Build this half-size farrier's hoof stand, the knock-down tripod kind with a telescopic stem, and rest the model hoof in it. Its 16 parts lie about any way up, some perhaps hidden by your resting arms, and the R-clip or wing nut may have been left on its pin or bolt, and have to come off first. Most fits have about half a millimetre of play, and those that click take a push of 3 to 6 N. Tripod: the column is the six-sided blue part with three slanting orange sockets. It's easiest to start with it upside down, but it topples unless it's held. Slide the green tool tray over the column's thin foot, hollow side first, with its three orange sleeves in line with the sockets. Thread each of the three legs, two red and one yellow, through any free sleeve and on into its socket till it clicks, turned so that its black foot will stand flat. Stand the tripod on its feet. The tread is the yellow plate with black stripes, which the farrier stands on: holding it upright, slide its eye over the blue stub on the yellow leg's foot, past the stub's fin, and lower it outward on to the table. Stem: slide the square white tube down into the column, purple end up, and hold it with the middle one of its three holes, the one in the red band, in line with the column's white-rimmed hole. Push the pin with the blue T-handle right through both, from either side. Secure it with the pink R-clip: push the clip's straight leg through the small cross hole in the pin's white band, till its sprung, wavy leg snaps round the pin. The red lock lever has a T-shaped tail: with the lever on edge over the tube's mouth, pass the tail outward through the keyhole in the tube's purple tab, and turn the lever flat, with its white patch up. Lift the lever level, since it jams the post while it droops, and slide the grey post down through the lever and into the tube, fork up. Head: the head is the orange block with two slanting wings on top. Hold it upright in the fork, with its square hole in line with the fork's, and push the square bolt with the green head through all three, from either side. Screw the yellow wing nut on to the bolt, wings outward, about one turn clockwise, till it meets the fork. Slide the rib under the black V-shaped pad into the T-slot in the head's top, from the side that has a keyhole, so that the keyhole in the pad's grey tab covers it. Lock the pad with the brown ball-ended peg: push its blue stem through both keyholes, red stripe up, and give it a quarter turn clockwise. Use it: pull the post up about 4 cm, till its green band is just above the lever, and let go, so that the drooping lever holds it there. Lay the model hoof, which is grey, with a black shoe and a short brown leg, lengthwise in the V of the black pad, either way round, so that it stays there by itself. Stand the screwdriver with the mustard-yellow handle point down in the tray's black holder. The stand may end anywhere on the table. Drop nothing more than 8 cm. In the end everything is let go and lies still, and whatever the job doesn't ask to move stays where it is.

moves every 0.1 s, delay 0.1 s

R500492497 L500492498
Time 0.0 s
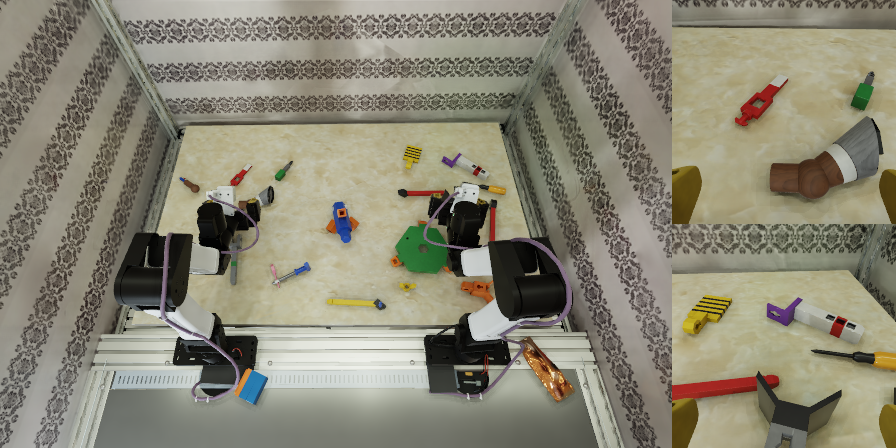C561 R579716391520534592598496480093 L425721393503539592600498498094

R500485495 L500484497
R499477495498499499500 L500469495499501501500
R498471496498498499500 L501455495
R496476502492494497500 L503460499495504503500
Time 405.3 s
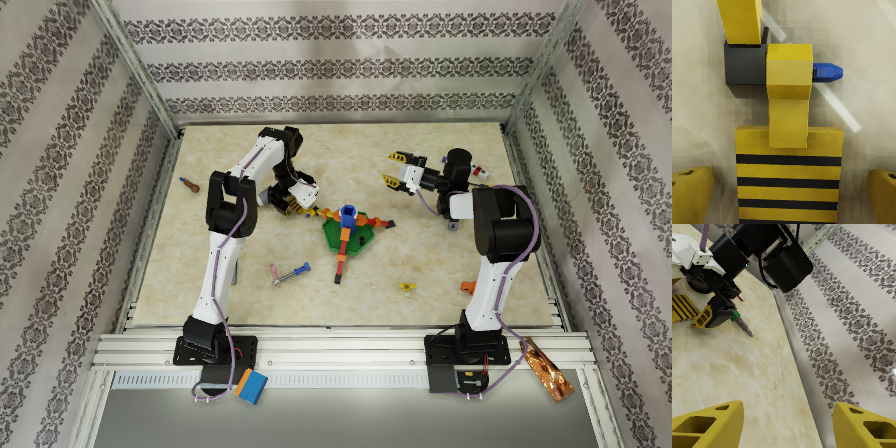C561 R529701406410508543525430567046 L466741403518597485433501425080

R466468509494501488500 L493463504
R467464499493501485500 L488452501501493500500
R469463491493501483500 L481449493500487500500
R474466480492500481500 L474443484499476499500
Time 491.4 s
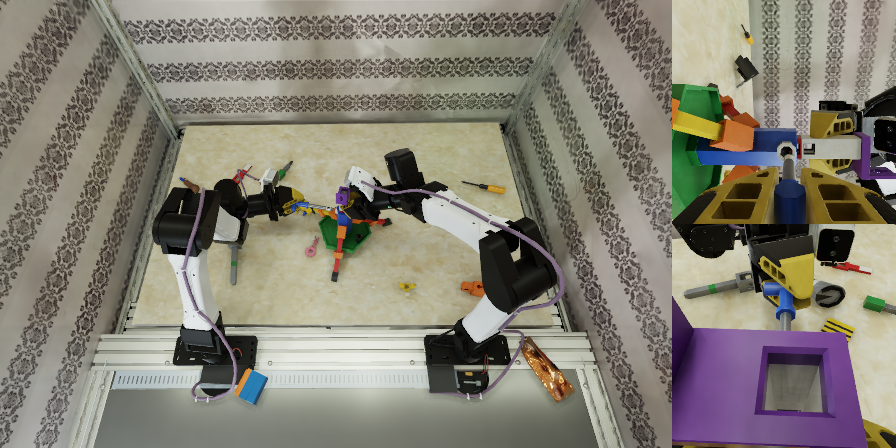C561 R501699375416551519523500597022 L475707384599500514500400501013

R500506500501499501490
R500504500
R500502500
hold
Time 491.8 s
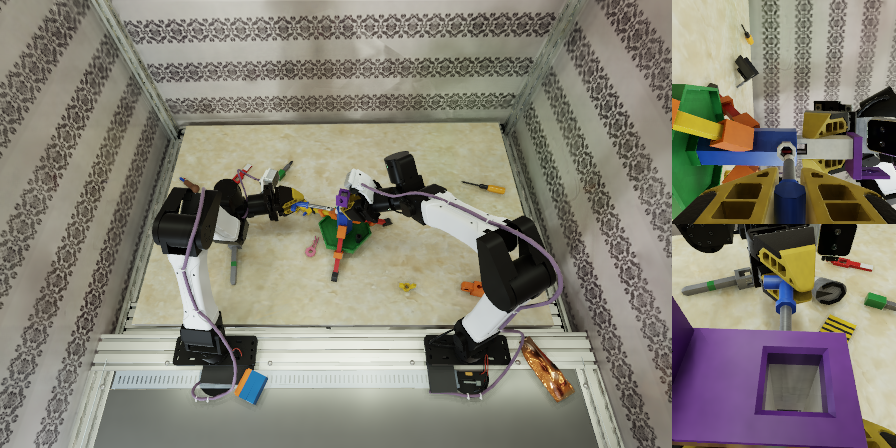C561 R501701375416551519523500597022 L475707384599500514500400501013

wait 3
R501499500
R501498501501500501490
R501498500
R501498500
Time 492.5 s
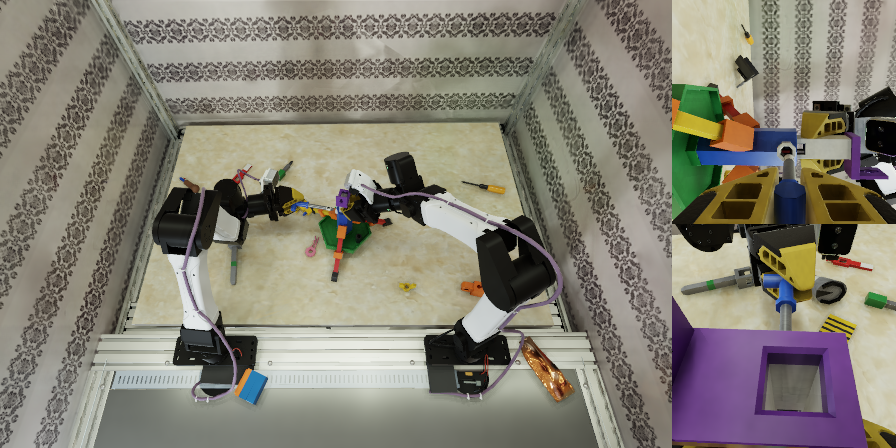C561 R501701375416551520523500597022 L475707384599500514500400501013

R500497500
R500497500
R500497500
R500497500
R500497500
R500497500
R500497500
R500497500
R500497500
R500498500
R500498500
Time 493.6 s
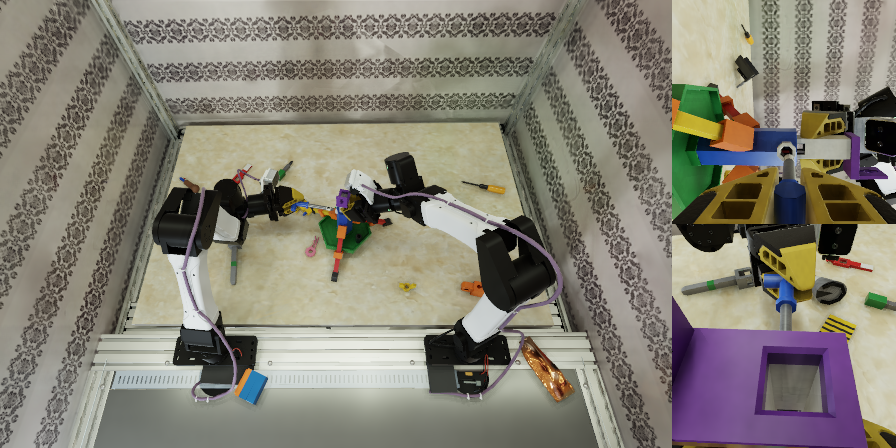C561 R501701374416551519523500597022 L475707384599500514500400501013

R500498500
R500498500
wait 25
R500498500
hold
R500498500
hold
hold
hold
hold
hold
hold
hold
hold
hold
hold
hold
L501500501
L502501502500501501490
L503501503
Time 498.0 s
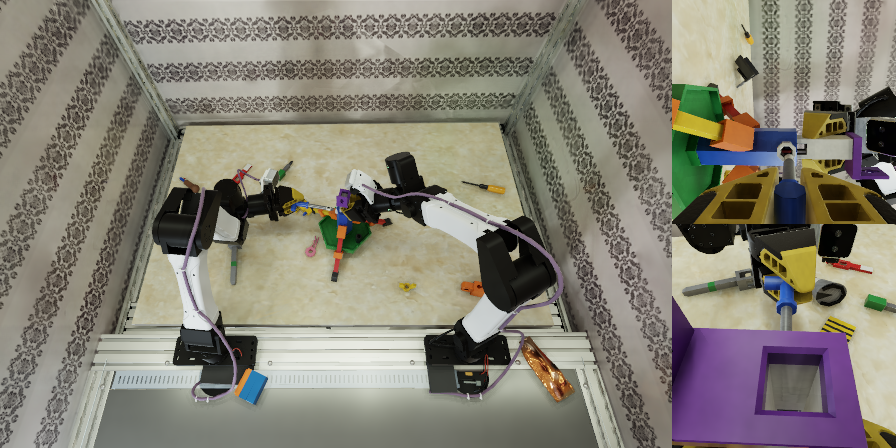C561 R501701374416550519522500597022 L475707384599500514500400501013

L504501503
L504500503500502501490
L503498503
L502497504
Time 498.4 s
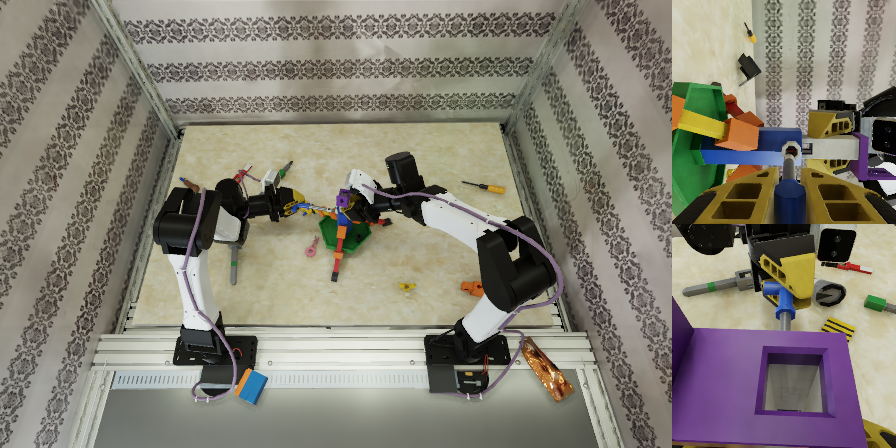C561 R501700375416550519522500597022 L475708384599501514501400501013

L502496504
L502495504
L502495503
L501497500
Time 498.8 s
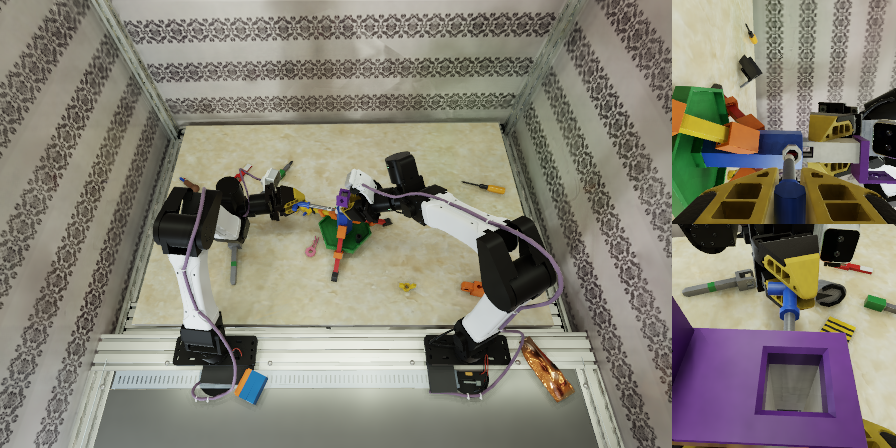C561 R501700374416550519522500597022 L476708385599501514501400501013

L501498499
hold
L500498499
L500498500
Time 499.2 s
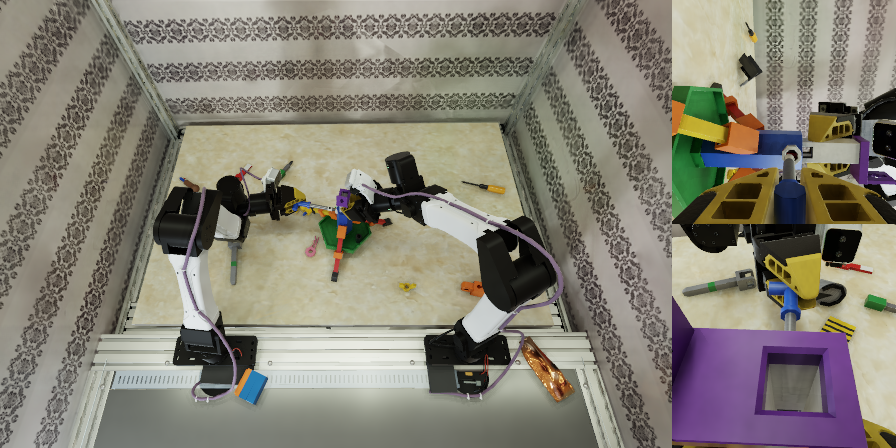C561 R501701374416550519522500597022 L476708385599501513501400502013

L500498500
L500498500
L500498500
L500498500
L500498500
L500498500
L498498501
L497498501
L494498502
L492497503
L492498503
L492498503
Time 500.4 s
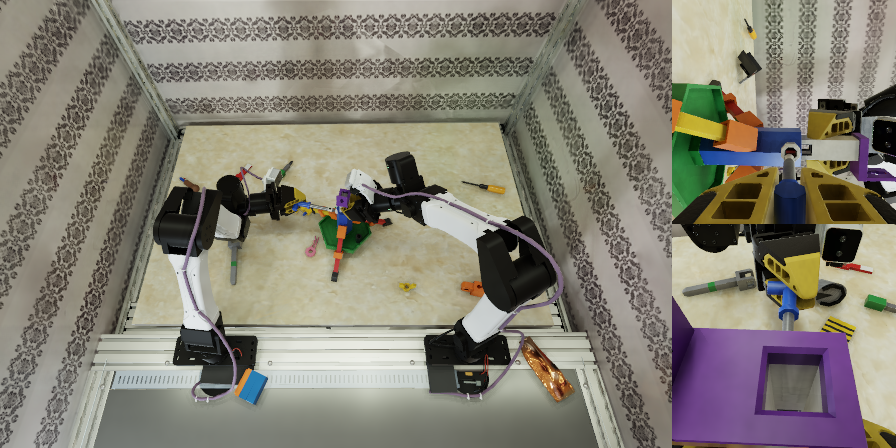C561 R501701374416550519522500597022 L476707384599501511501400501013

L491499503
L492499503
L493499503
L494499503
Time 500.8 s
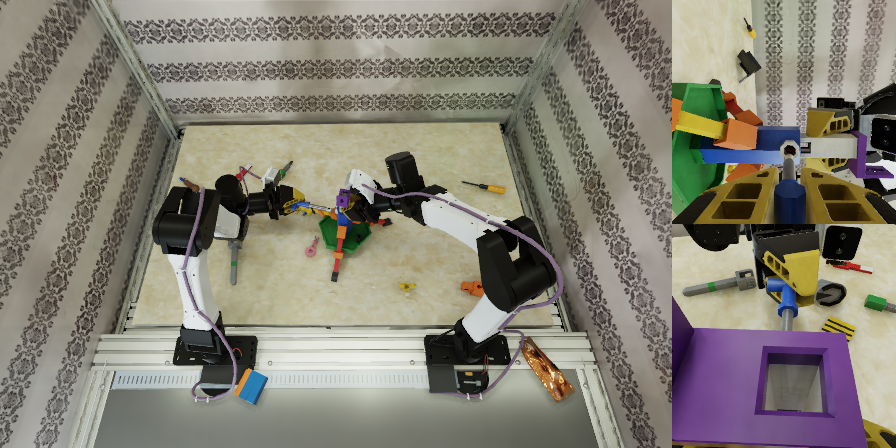C561 R501701374416550519522500597022 L475707384599501511501400501013

L494499503
L495499503
L497499501
hold
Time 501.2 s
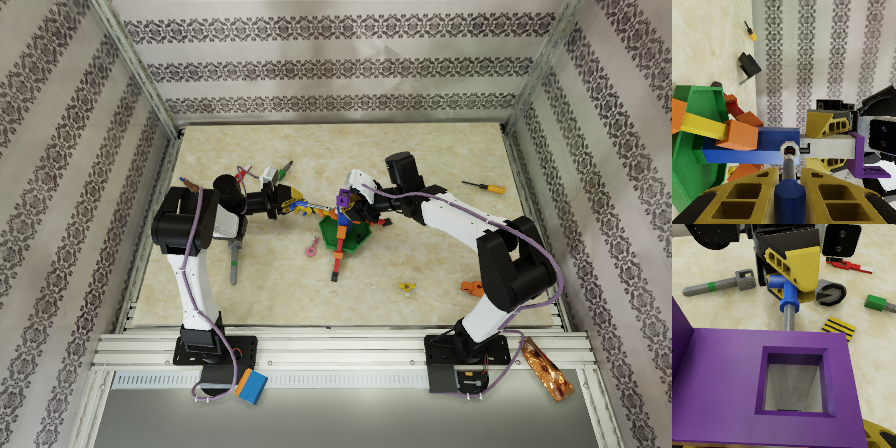C561 R501701374416550519522500597022 L474707385599501512501400501013

hold
hold
L500499500
L501500500
L502500500
L504500500
L505500499
L506500499
L505500500
L504500500
L504500500
L504500500
L504500500
L504500500
L503500500
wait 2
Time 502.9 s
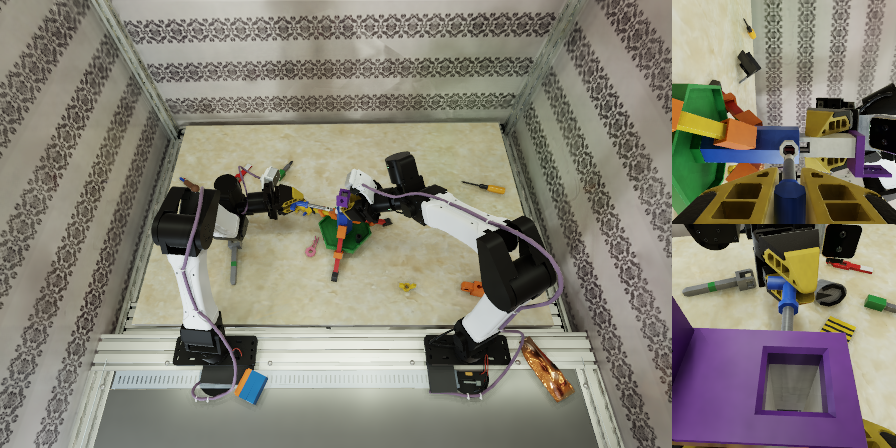C561 R501701374416550519522500597022 L475707385599501511501400500013

hold
hold
hold
hold
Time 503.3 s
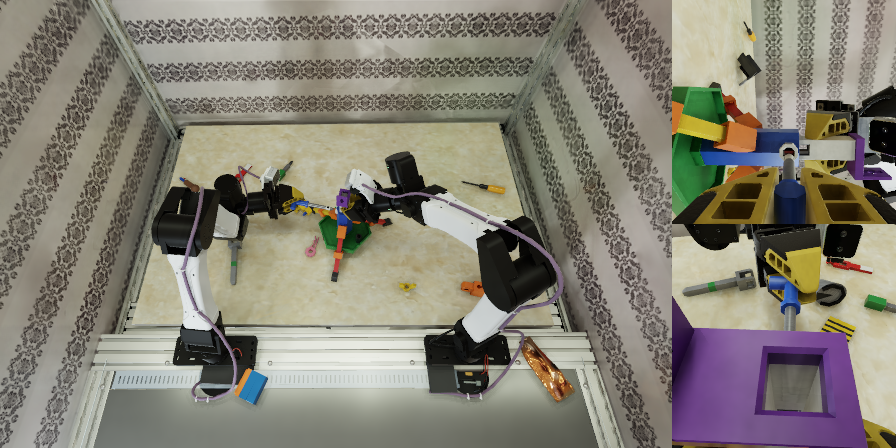C561 R501701374416550519522500597022 L475707385599501512501400500013

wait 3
L501501499
L502501499
L503500499
L503500499
L503500499
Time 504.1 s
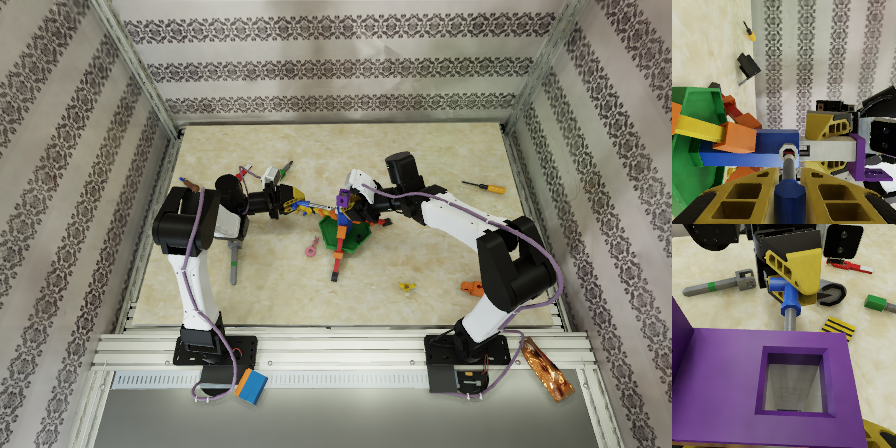C561 R501701374416550519522500597022 L475707385599501512501400500013

L503501499
L504501498
L504502498
L503502498
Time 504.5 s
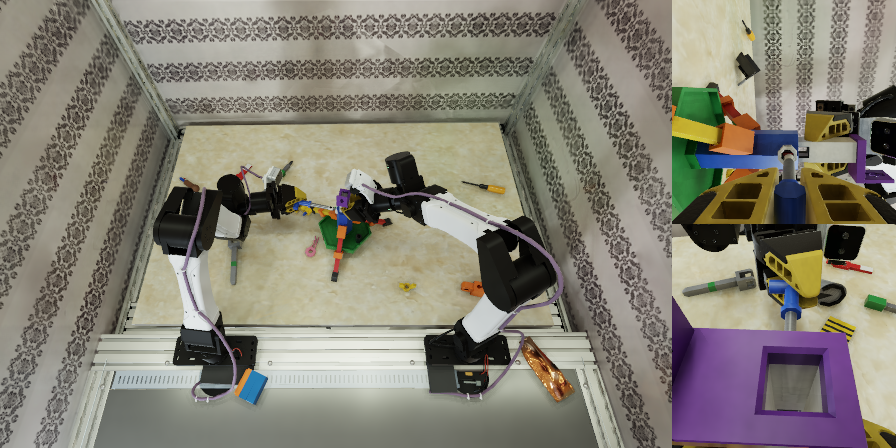C561 R501701374416550519522500597022 L477707385599501512501400500013

L502502498
L501502498
L501502498
L500502498
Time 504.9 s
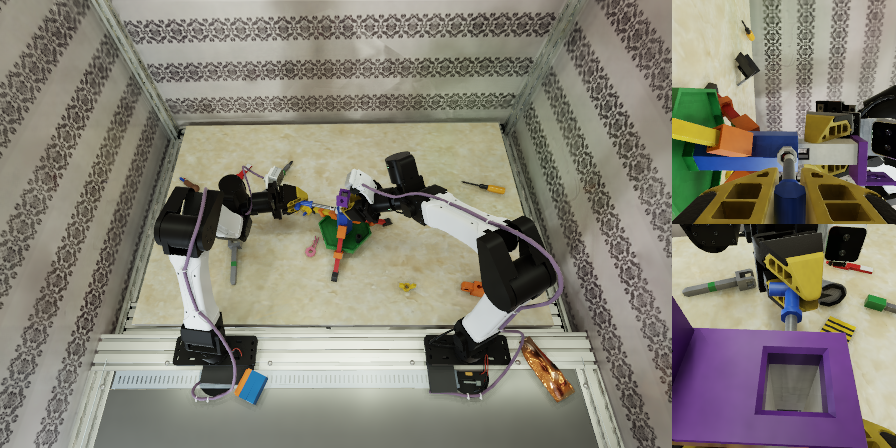C561 R501701374416550519522500597022 L478707385599501512501400500013

L500502498
L500502498
L500502498
L500501498
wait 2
